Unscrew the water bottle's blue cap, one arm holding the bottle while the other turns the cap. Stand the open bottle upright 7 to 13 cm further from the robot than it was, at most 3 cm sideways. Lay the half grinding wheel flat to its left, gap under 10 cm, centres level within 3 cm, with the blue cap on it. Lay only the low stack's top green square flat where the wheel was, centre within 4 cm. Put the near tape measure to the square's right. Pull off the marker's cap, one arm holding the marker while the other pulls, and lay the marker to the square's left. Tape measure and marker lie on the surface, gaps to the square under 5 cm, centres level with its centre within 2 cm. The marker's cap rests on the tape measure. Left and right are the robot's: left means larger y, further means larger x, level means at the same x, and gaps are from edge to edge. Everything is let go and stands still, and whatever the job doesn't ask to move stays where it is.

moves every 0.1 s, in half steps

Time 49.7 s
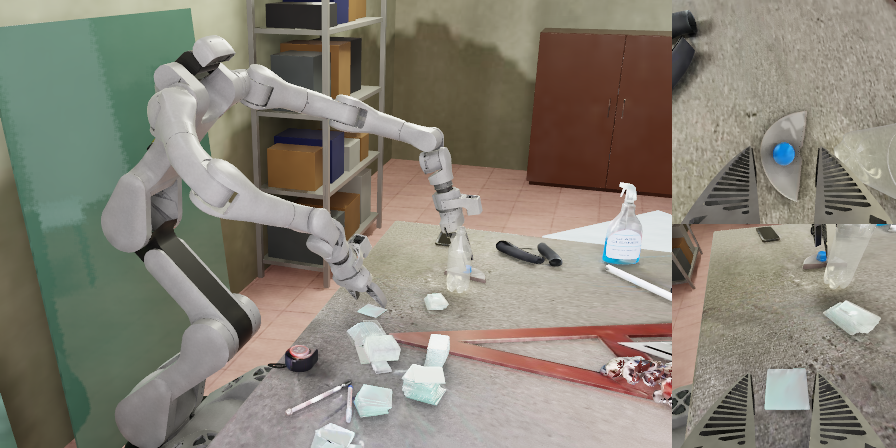C519 R526709702535578551581502441084e432609617 L604710765533593488461502408083e511586799

R477438436486508509509 L469436520500514500495
R467444412480514516500 L456444520500524500495
R458448394474516522500e492456477 L441454519500538500491
R454452383471518525500e501462485 L432462524502548499491
R440466379469518526500 L426460518501552497491
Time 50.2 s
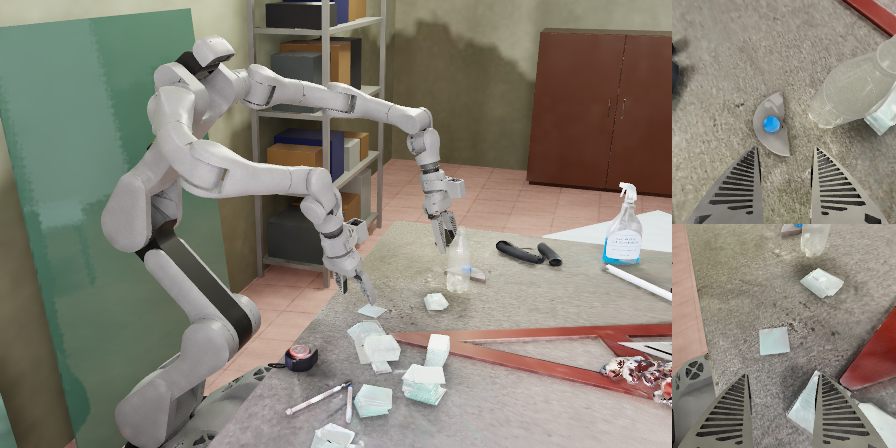C519 R517698682527590533574503432088e430599611 L591700767528594479438501421070e505580817

R436470381471518525500 L425456510499552496491
R435476383475520524500 L418460491494552496491
R433484384478520521500 L415464475490550495491
R425498386481520519500 L411472459488544496491
R422506390483520519500 L413480452488540496491
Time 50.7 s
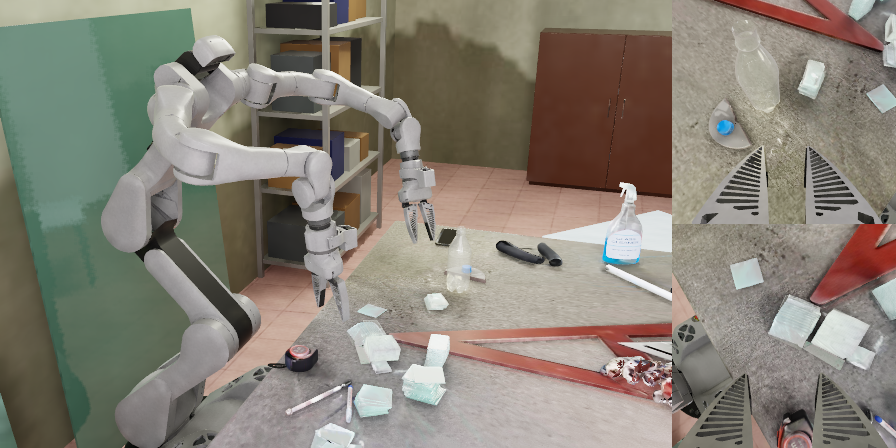C519 R499694654511599510561501421088e428592608 L570691762518591463410500456051e493572832

R419514397487518517500 L414488444485536495491
R418520402490518514500 L412492438484534497491
R433516420491516512500 L411494436484532497491
R446514439493512509500e471480489 L413494435484532497491
R463510462496508508500e482476492 L411496436484532497494
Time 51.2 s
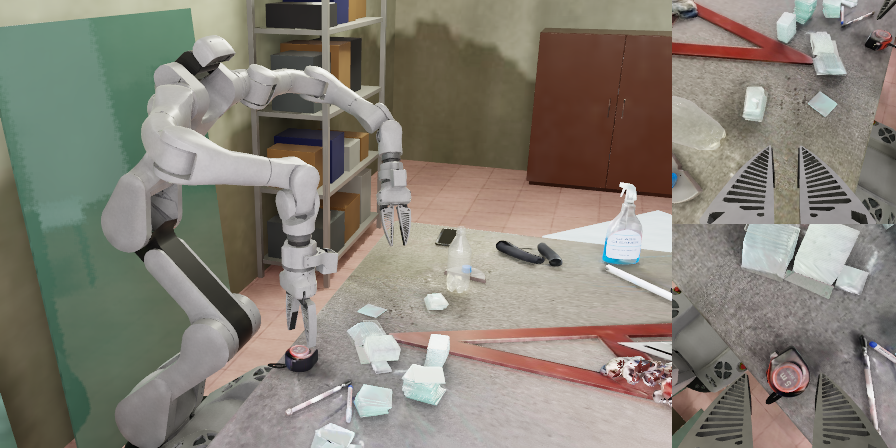C519 R480700632499600499550500413088e418590605 L547687743507584446401500487031e486571838

R494492477 L413496435484532497500e486516509
R503492490 L425496444489528498500e489518506
R499498496 L420516461492524501500
Re506478498 L444512473494516502500
Re506474498 L470502481496510499500
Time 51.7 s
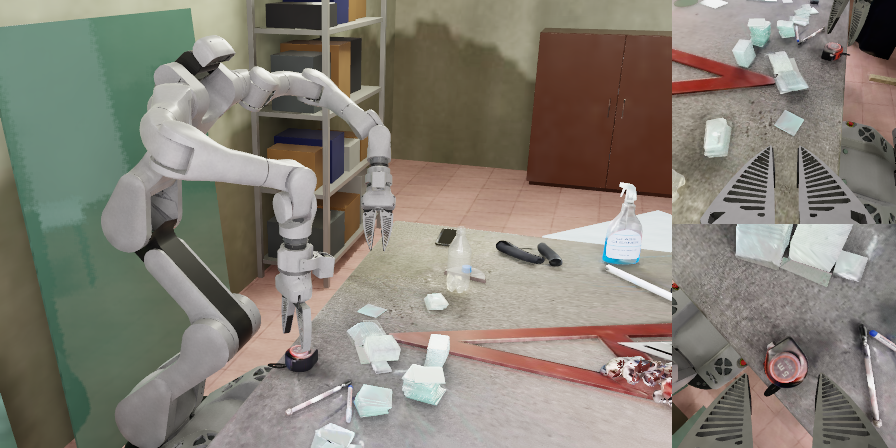C519 R478700630497600499548501413088e417587604 L532686732498578438400502506030e484573840

R519486500 L487502492
R513490502 L493502498
R501496504 L496504501
R499498503 L496504501
hold
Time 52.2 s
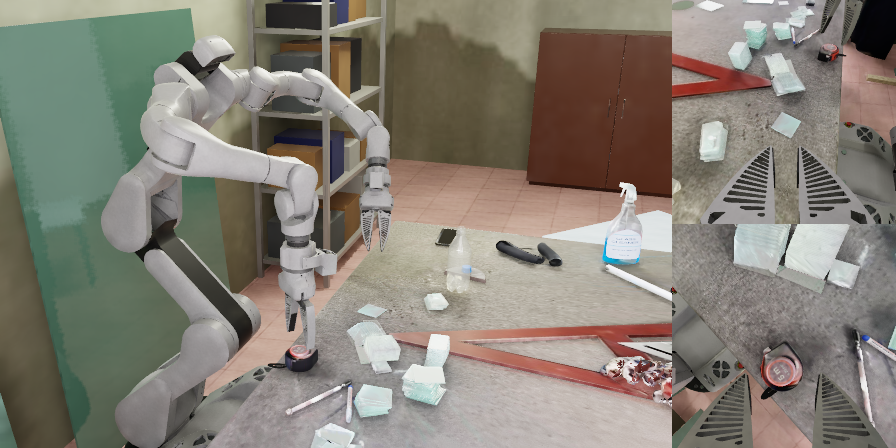C519 R480699629499600499549500413088e417585604 L531686731497578437400502507030e484574840

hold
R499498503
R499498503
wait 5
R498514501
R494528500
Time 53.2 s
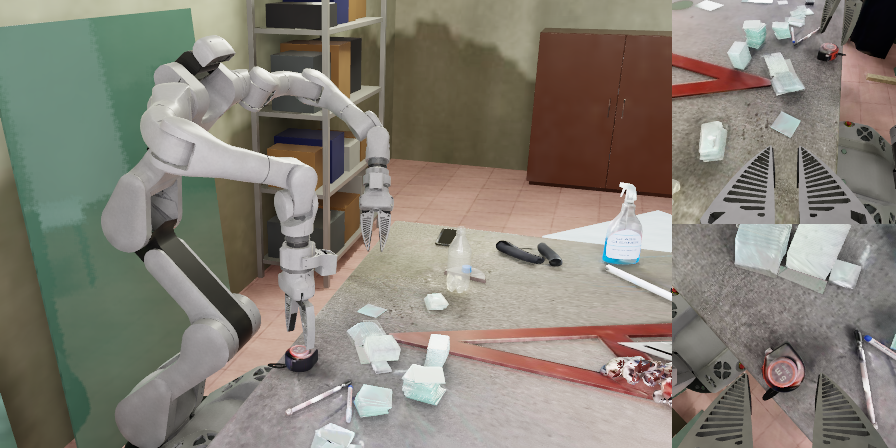C519 R479700630499600500548500412088e417585604 L530686731497578437400502507030e484574840

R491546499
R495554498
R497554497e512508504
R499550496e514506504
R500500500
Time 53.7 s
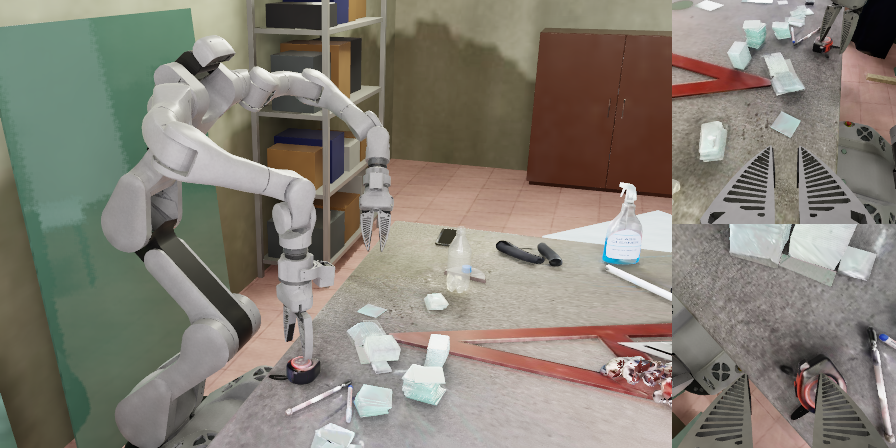C519 R478707630499600500548501412088e417588604 L530686731497578437400502507030e484574840

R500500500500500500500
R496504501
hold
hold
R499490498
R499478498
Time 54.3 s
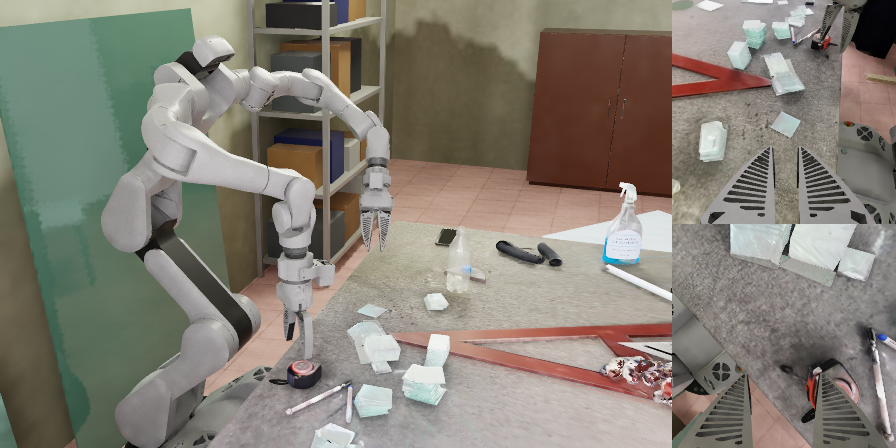C519 R478705630499600500548501412088e417587604 L530686731497578437400502507030e484574840

R504474475500496500500
R509476454500492500500
R511488435498488501500e492472494
R513494430497488499500e494472496
R528490437496490495500
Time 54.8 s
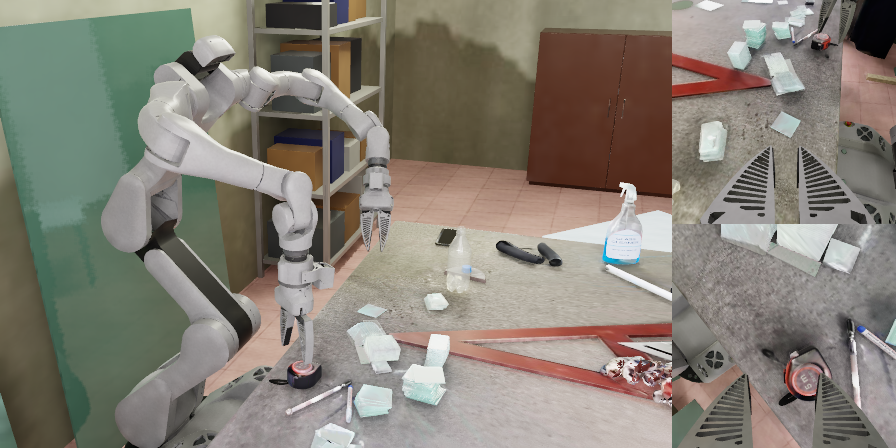C519 R479703619498600500555501416088e414583603 L530686731497578437400502507030e484574840

R525490446497492497500
R513496464499494498500
R510496475
R507498485
R505498490
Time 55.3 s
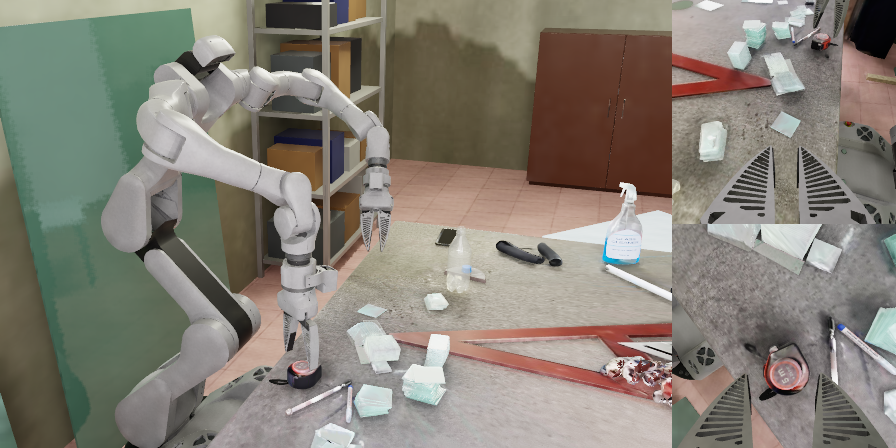C519 R481702612499600500558500418088e413581603 L530686731497578437400502507030e484574840

R502498495
R502498495
R502500495
R502500495
R502500495
R501500497
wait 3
R501508497
R501516496498498501500
R501522496
R501524497
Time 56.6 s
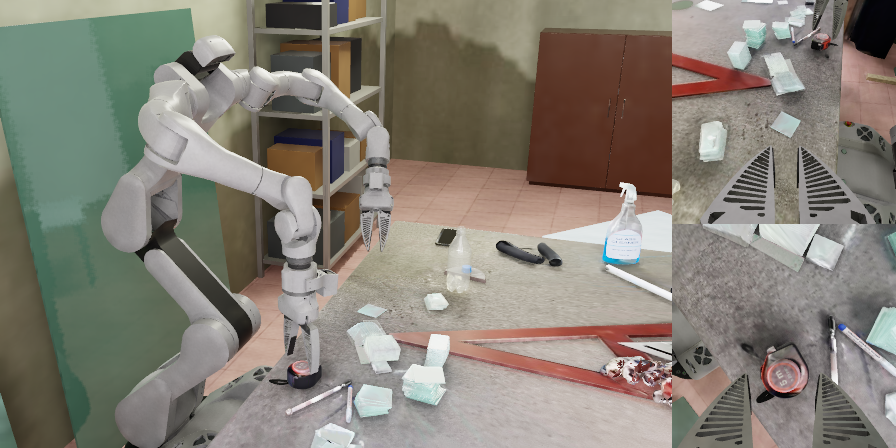C519 R481705612499600499558500419089e414582603 L530686731497578437400502507030e484574840

R499526498
R499528498
R499526498
R500526500
R500522500
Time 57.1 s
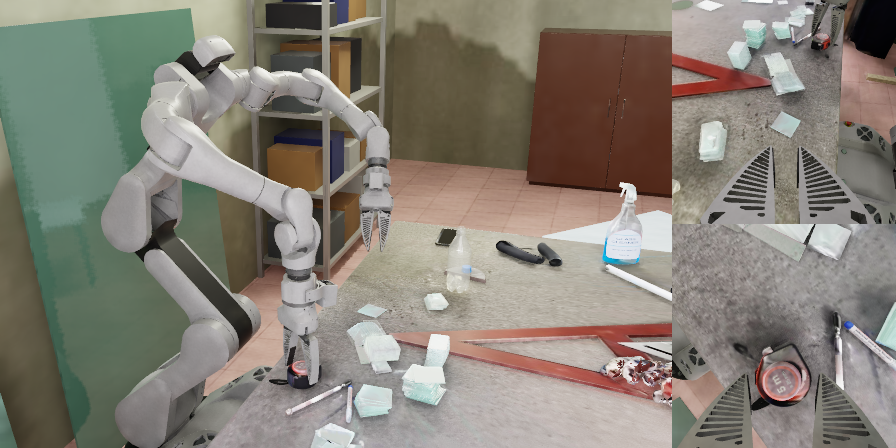C519 R481711611499600498558500419089e415584604 L530686731497578437400502507030e484574840

R501518502500498500500
R501512502
R502508499
R501504497
R501502497
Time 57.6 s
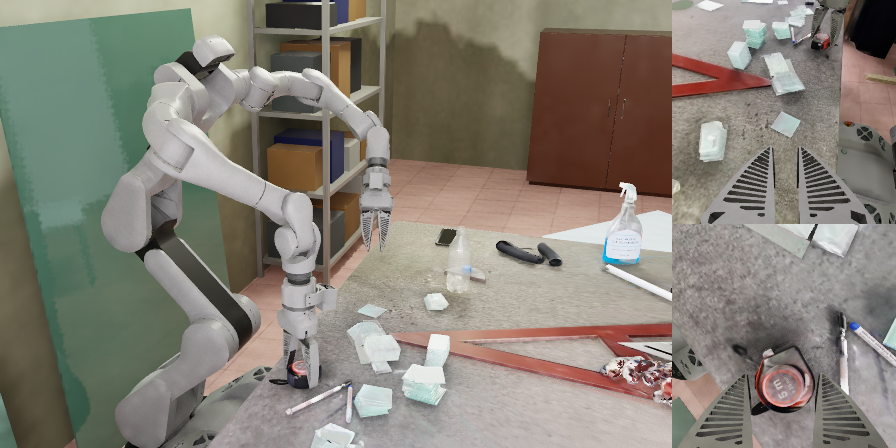C519 R481714611499600499559500419089e416585604 L530686731497578437400502507030e484574840

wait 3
R502502499498500501494
R502500499498500501494
R500500500500502500488
R498498501500502500488
R497498503501502502488
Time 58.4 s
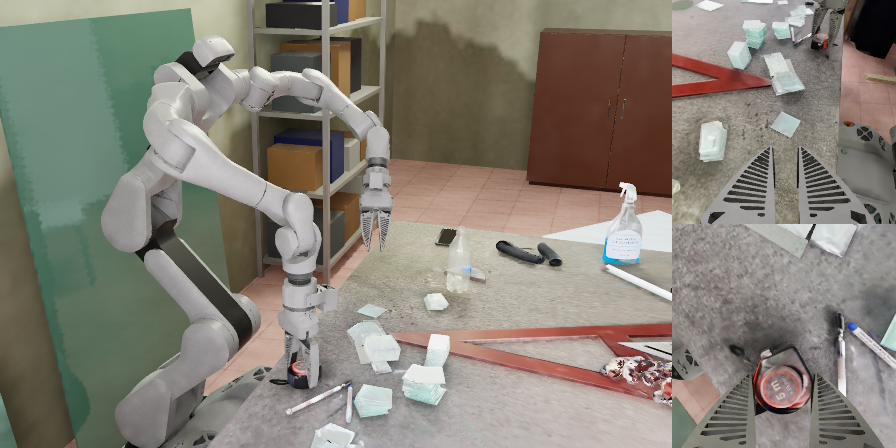C519 R482714611499600497559499419077e416586604 L530686731497578437400502507030e484574840

R499500503501502502488
R499500503502500499494
R497500503502500499494
R498486507501500502494
R498472513501500502504
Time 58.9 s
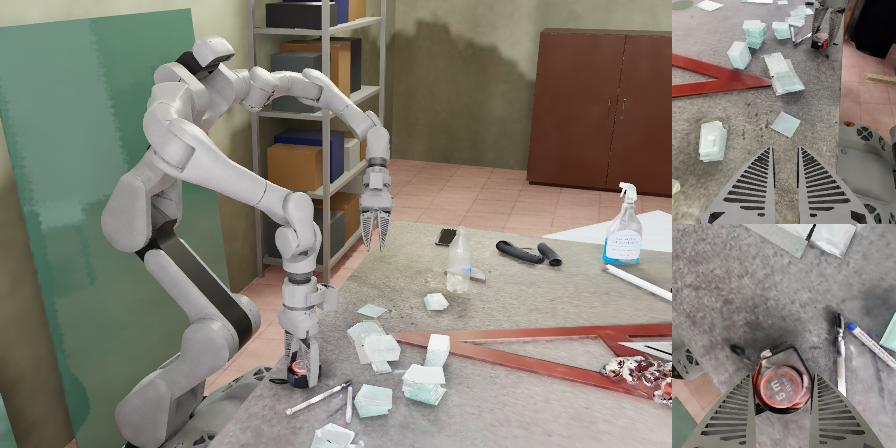C519 R482713611499600497559499420077e417585604 L530686731497578437400502507030e484574840

R505456532500498500500
R510446545502496499500
R521456571502486499500
R525472595500478500500
R527484618500472500500
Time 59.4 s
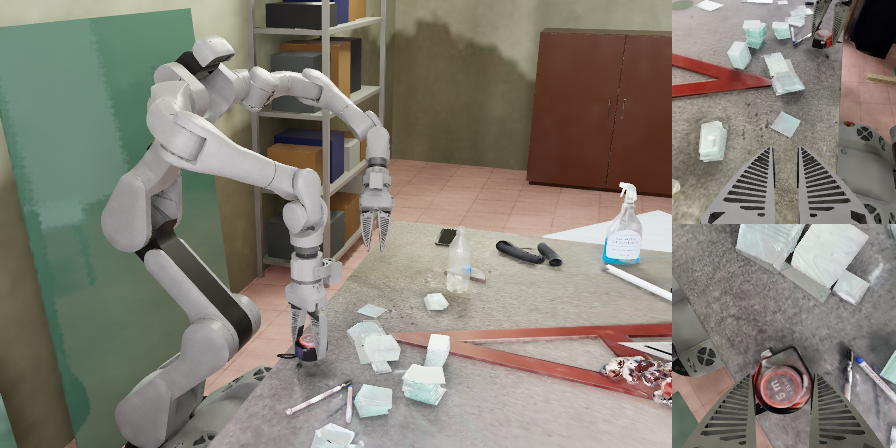C519 R485704625499600498566499425077e421582604 L530686731497578437400502507030e484574840

R525490623501470502500
R524492625501468502500
R528494626501468502500
R530496619501470502500
R533498609501474502500
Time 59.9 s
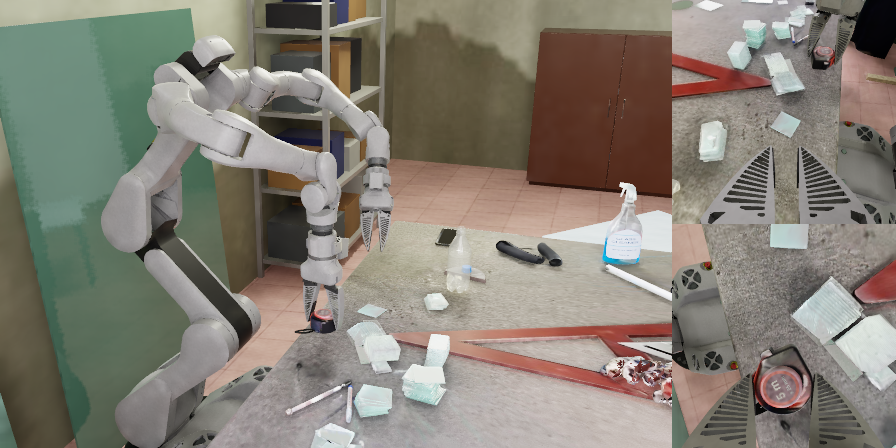C519 R494702654500600498584499445077e441583613 L530686731497578437400502507030e484574840

R536500600499476503500
R539502597499476503500
R541502596501476502500e576488571
R549500595500476500500e571484574
R549500582500480500500
